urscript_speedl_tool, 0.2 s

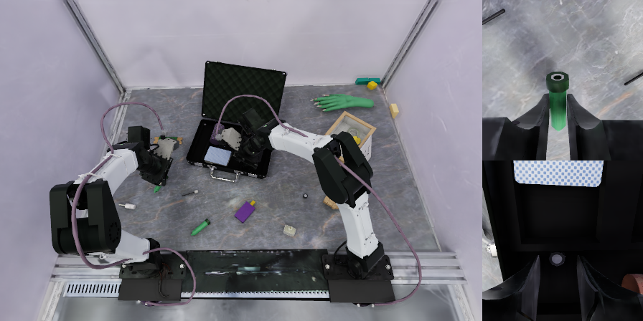R -4 834 468, -47 87 13, 27 0 96, 37. L -299 817 390, 15 95 28, 89 0 -46, 16. Camera 859, -2 87 50, 100 3 0

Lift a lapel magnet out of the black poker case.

speedl(in_tool([0.003, 0.000, -0.004, 0.03, -0.01, 0.02]), a=5) # right
rq_move(255) # right
speedl(in_tool([0.000, 0.000, 0.000, 0.00, 0.00, 0.00]), a=5) # left
rq_move(255) # left
